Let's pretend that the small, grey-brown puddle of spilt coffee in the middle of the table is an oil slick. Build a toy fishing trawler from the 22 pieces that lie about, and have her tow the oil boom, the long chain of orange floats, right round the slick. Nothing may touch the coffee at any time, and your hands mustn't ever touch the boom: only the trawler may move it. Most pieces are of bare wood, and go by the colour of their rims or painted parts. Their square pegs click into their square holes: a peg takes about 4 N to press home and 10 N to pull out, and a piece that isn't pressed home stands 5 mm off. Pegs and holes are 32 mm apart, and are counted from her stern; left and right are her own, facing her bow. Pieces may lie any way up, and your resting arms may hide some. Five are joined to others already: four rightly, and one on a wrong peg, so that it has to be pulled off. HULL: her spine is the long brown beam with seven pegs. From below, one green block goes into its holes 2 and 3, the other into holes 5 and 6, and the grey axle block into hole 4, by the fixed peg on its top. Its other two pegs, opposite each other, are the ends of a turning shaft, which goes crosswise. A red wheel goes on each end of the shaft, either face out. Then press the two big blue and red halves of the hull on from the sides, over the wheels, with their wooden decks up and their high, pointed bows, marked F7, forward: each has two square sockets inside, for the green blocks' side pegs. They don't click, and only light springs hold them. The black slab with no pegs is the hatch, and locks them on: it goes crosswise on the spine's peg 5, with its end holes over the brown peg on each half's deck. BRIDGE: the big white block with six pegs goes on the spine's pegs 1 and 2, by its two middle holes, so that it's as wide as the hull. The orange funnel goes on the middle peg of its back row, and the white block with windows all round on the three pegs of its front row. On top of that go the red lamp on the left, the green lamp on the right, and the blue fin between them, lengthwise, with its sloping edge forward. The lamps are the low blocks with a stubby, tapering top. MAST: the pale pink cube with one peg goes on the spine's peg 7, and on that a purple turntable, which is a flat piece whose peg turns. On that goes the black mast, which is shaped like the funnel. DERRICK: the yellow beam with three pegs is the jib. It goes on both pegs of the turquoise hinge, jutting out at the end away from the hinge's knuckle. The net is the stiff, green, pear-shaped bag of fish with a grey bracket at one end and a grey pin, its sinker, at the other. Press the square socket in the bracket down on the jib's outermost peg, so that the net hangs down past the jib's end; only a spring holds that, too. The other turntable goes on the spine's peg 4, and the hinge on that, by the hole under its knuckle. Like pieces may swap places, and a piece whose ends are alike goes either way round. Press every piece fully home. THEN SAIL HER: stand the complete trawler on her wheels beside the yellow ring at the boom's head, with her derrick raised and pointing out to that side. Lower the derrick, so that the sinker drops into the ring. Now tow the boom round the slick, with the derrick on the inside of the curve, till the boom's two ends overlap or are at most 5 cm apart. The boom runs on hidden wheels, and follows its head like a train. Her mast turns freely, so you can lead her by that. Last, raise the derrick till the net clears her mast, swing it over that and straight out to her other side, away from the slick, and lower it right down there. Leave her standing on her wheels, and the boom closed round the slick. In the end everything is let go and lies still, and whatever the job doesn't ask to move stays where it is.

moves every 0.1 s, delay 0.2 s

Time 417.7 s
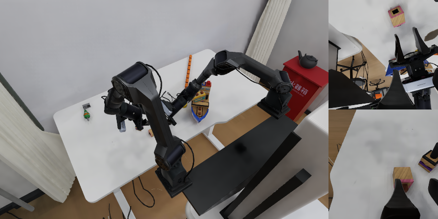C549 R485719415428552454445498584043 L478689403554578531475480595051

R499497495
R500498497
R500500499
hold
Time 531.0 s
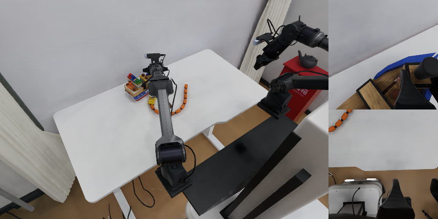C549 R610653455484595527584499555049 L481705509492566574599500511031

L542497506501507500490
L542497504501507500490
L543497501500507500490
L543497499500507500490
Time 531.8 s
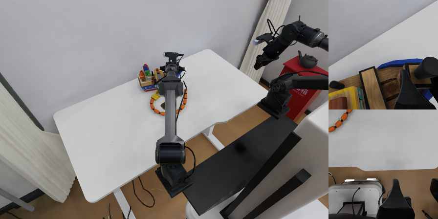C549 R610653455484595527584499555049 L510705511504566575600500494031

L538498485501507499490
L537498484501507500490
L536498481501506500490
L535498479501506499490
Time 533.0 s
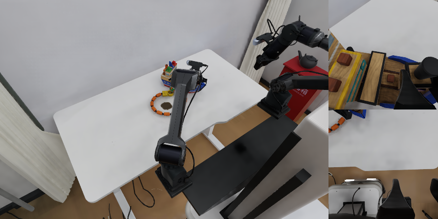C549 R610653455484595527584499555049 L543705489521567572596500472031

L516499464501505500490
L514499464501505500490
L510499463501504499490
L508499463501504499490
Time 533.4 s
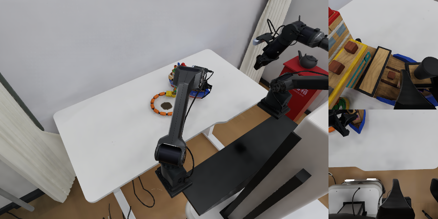C549 R610653455484595527584499555049 L549705476526567570594500465031

L505499462500503500490
L503499462500503500490
L500499462501503500490
L498499462
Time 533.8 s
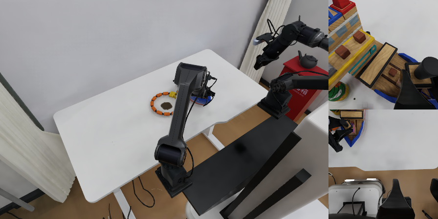C549 R610653455484595527584499555049 L552705465529567569592500461031

L494500463501502499490
L492499463
L488499464
L487500464
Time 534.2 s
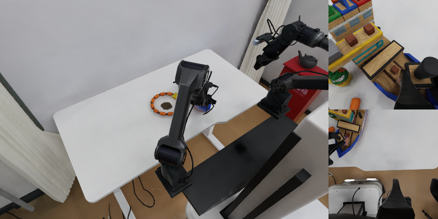C549 R610653455484595527584499555049 L551705450531567568591500458031

L484500465
L482499466
L479500467500498500490
L477500469500497500490
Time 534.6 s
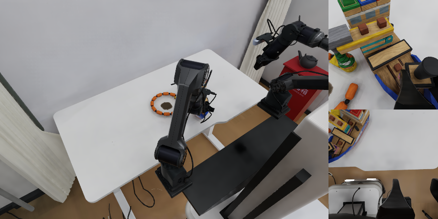C549 R610653455484595527584499555049 L547705437532566568590500457031

L473500471500495500490
L471499474501494500490
L477499482501495500490
L478499487501495500490
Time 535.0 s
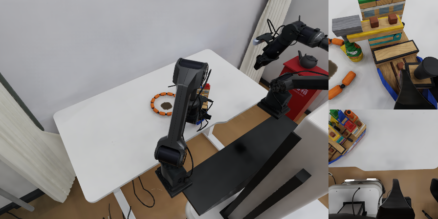C549 R610653455484595527584499555049 L541704426531567567591500458031

L478499490501494500490
L478499490501494500490
L482498492502495500490
L484498494502495499490
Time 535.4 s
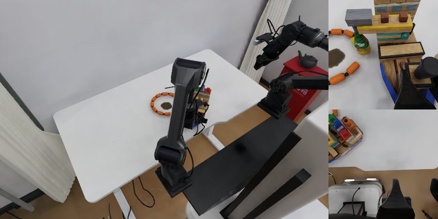C549 R610653455484595527584499555049 L536704421529567569592500462031

L486499496502496499490
L487499497501496500490
L488500496501496500490
L488500495501496500490
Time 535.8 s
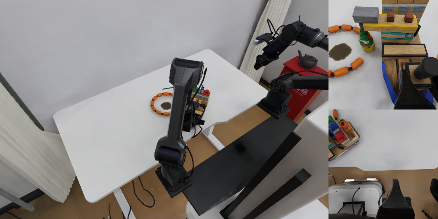C549 R610653455484595527584499555049 L532704419526566570594500465031

L487499496501496500490
L489500498501496500490
L492500499501497500490
L494500500
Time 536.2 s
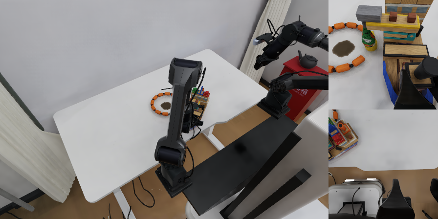C549 R610653455484595527584499555049 L530704417525566570594500467031

L494500500
L494501500
L494501500
L496500500
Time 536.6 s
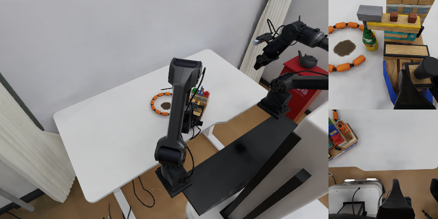C549 R610653455484595527584499555049 L529704417525566571594500467031

L497500500
hold
hold
hold
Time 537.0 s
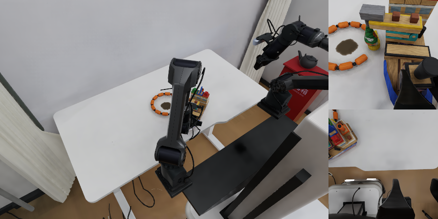C549 R610653455484595527584499555049 L528704417524566572595500468031

hold
L500500500500500500514
L500500500500500500512
L500500500500500500510
L499503498
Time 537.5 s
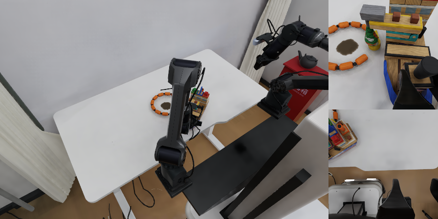C549 R610653455484595527584499555049 L528703417523565572595500469037

L499504497497500500500
L499504497497500500500
L501502499495501501500
L503499501493502502500
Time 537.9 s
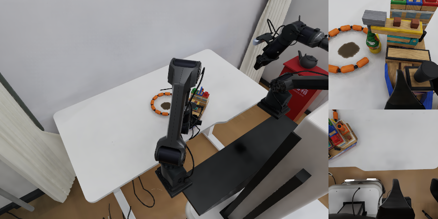C549 R610653455484595527584499555049 L528703418523564573595500469042

L503499502492502503500
L502500502491502503500
L503500503495502502500
L503500503498502501500
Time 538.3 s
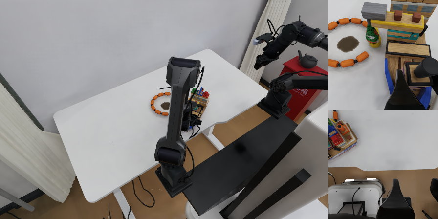C549 R610653455484595527584499555049 L527703417522570567595500469042

L503499503500501500460
L503498504501501500460
L503498504501501500470
L503498504501501500470
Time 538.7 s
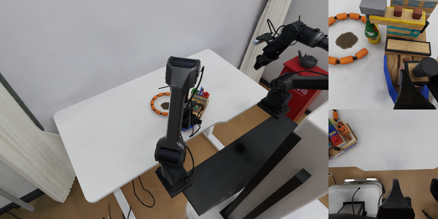C549 R610653455484595527584499555049 L527704416521573564595500469031

L503498504501501500470
L494500498501498500490
L485501491501496500490
L474501486501492500490
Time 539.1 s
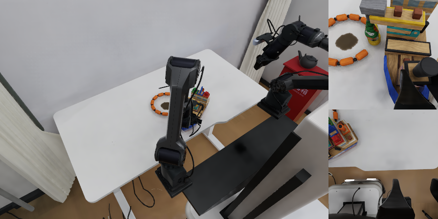C549 R610653455484595527584499555049 L528703417521573564595500468031

L466500484501489500490
L461500485501486500490
L459500486501485500490
L458500489501484499490
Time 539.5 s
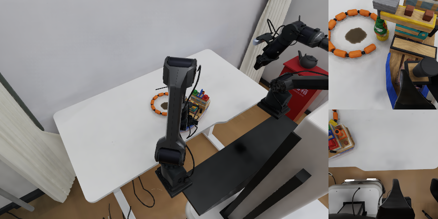C549 R610653455484595527584499555049 L521704414516573566597500476031

L457500491501483499490
L457500494501482499490
L457500495500482500490
L458500497500483500490
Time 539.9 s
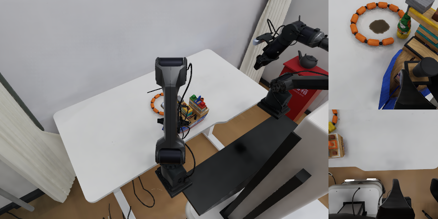C549 R610653455484595527584499555049 L507703412505573568600500493031

L457500499500483500490
L457499503500483500490
L457500505500483499490
L458500509500484499490
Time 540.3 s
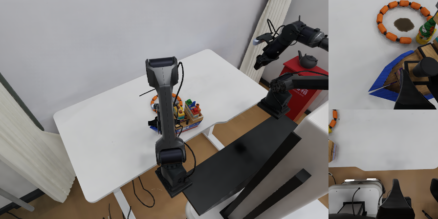C549 R610653455484595527584499555049 L494704411492573568599501510031

L459500511500485499490
L460500514500487499490
L460499516500488500490
L462499518500489500490
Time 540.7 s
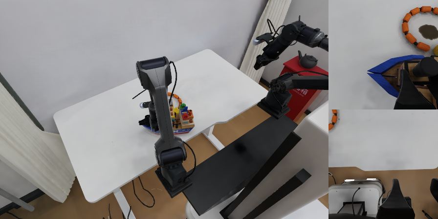C549 R610653455484595527584499555049 L483704414483573566597501525031

L464499520500491500490
L466499523500492499490
L467500524500492499490
L469500527501494499490
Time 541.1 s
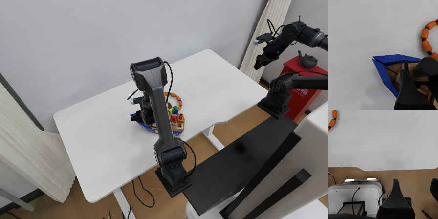C549 R610653455484595527584499555049 L469704422475573564593501536031

L472500528501495500490
L480500520501496500490
L484500517
L486500516
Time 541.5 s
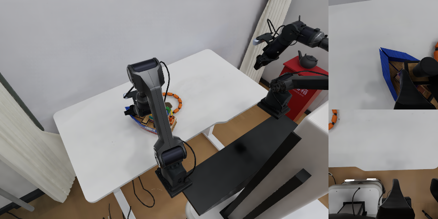C549 R610653455484595527584499555049 L460704431472573562591501541031

L485500517
L486500515
L488500512
L491501510
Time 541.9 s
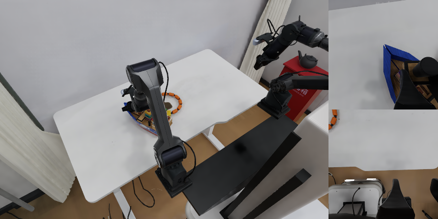C549 R610653455484595527584499555049 L457703436471573562591501542031

L492500509
L493500509
L493500509
L493500509
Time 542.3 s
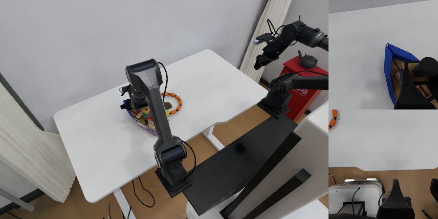C549 R610653455484595527584499555049 L455704440471573561591501542031

L494500506
L496501504
L497501502
L497501501
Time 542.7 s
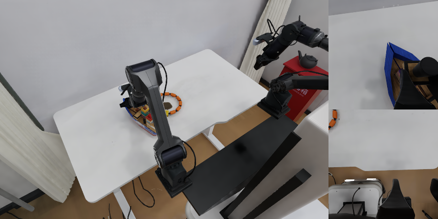C549 R610653455484595527584499555049 L454704442471573561591501542031

L497500501
L497501501
L497501501
L498500500
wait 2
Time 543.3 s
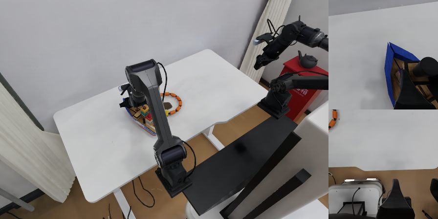C549 R610653455484595527584499555049 L453704442471573561591501542031

hold
hold
hold
hold
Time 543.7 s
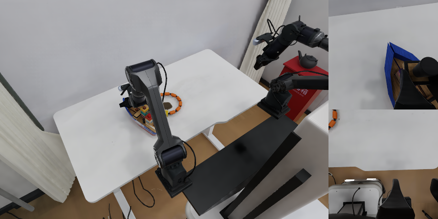C549 R610653455484595527584499555049 L453704443470573562590501543031

hold
L502500498
L504500496
L506501494
L508501493
L508501494
L507500496
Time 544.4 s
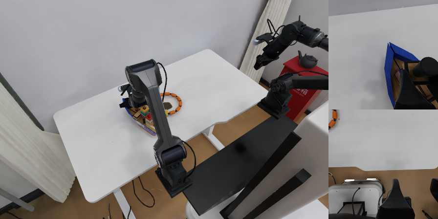C549 R610653455484595527584499555049 L453704442470572562590500544031

L507500497
L507500497
L507501497
L507501497
L506501497
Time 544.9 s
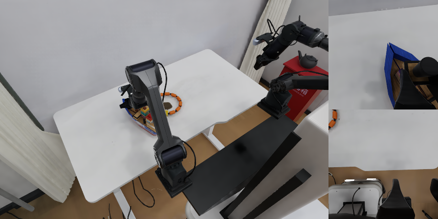C549 R610653455484595527584499555049 L453704442469572562589500545031

L505501498
L503500499
L502500500
hold
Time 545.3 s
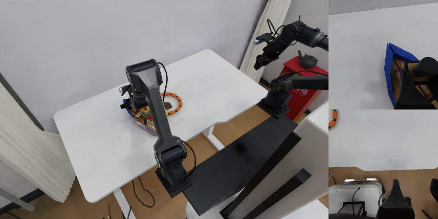C549 R610653455484595527584499555049 L454704441470572562590500544031

hold
L501500500500500500514
L501500500500500500507
L500500500
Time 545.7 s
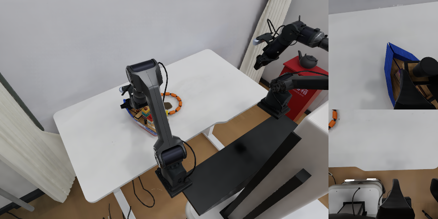C549 R610653455484595527584499555049 L454704441470573562590500543031

L498501499
L498501499
L498501499
L498501499
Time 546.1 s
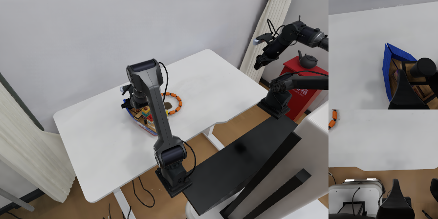C549 R610653455484595527584499555049 L455703441470573562590500543038

L498501499
L498501499
L498501499
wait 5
R493500504501498501500 L503494495
R486500507502495502500 L506487489
R475500512503490504500 L507473488499501500513
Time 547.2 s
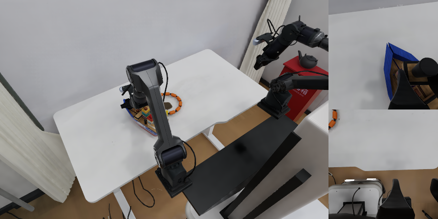C549 R609653455484595527584499555049 L455703441470573562590500543037

R466500516505488506500 L508462491499502500513
R464499516505487506500 L507461494498502500507
R459500513505486507500 L511469498494507501500
R456500511505485507500 L516478503490511501500
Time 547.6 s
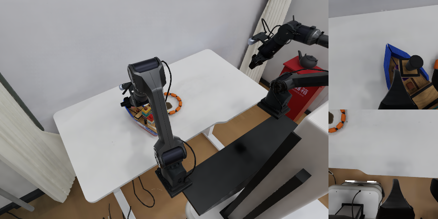C549 R603654458478594527578500563049 L456695438470573562590500543050

R455500510505485507500 L519482507489513501500
R454501507505486508500 L519485510489514502500
R452501504504486508500 L518489510489515502500
R451502501504486508500 L518492510489515503500
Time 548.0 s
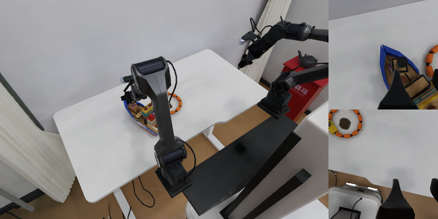C549 R589654461468591527566502575049 L460688437476579556593504535050

R466500501503490506500 L513494508493511502500
R466501498504490506500 L512495507493511502500
R462503495503489507500 L513497508492512502500
R455503493504487508500 L515498509491513502500
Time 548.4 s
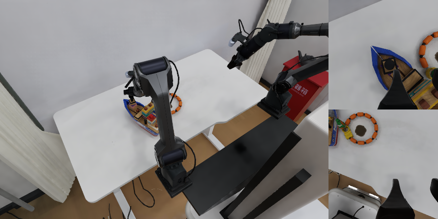C549 R576656460459588524555503583049 L464687439481584550597509522050

R466501496503491507500 L513500507493510501500
R466502493503491507500 L513503505492510501500
R463503488503490507500 L513505504490511502500
R457504485504488508500 L515505505489513502500
